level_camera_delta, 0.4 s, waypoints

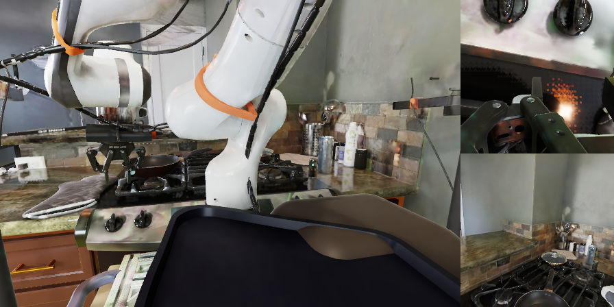R -311 199 629, -14 98 15, -91 -7 -41, 50. Camera 295, 0 20 98, 100 2 0

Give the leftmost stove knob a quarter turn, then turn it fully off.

R493553446517528495499
